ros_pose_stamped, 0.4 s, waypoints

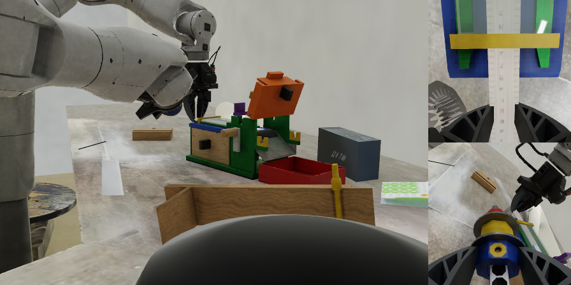R 343 -80 179, 33 89 -31, 80 -9 59, 36. L 490 173 109, 0 0 -100, -95 -30 0, 25. Camera 49 -1060 294, 37 91 -19, 93 -37 0
right_pose: {position: {x: 0.3428, y: -0.0804, z: 0.1790}, orientation: {x: -0.477, y: -0.655, z: -0.566, w: 0.156}}
right_gripper: {position: 0.0358}
left_pose: {position: {x: 0.4896, y: 0.1727, z: 0.1091}, orientation: {x: 0.807, y: -0.590, z: 0.000, w: 0.001}}
left_gripper: {position: 0.0251}

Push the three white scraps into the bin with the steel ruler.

right_pose: {position: {x: 0.3425, y: -0.0804, z: 0.1782}, orientation: {x: -0.480, y: -0.652, z: -0.566, w: 0.157}}
right_gripper: {position: 0.0224}
left_pose: {position: {x: 0.4919, y: 0.1661, z: 0.1089}, orientation: {x: 0.807, y: -0.591, z: 0.001, w: 0.001}}
left_gripper: {position: 0.0113}
